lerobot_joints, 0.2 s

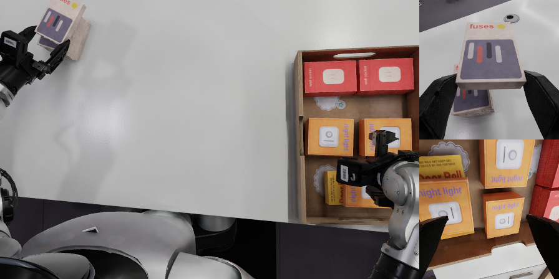R joints 42 -76 -40 3 -5 -21 79, 155 -383 114, 21 2 -98, 98 -3 21, 77. L joints -18 39 -1 -11 -25 50 -24, 382 179 125, 80 -36 -47, -46 -88 -10, 57. Camera 147 -198 740, 7 13 -99, 1 -99 -13
{"right_j1.pos": 41.9, "right_j2.pos": -76.4, "right_j3.pos": -40.3, "right_j4.pos": 2.6, "right_j5.pos": -4.9, "right_j6.pos": -21.3, "right_j7.pos": 78.7, "right_grip.pos": 99, "left_j1.pos": -18.2, "left_j2.pos": 39.3, "left_j3.pos": -1.1, "left_j4.pos": -10.6, "left_j5.pos": -24.9, "left_j6.pos": 49.6, "left_j7.pos": -24.0, "left_grip.pos": 73}

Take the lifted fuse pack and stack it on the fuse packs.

{"right_j1.pos": 45.5, "right_j2.pos": -77.9, "right_j3.pos": -41.9, "right_j4.pos": 18.0, "right_j5.pos": -5.5, "right_j6.pos": -36.8, "right_j7.pos": 80.6, "right_grip.pos": 100, "left_j1.pos": -16.9, "left_j2.pos": 37.8, "left_j3.pos": 4.1, "left_j4.pos": -2.6, "left_j5.pos": -26.5, "left_j6.pos": 47.9, "left_j7.pos": -24.1, "left_grip.pos": 51}
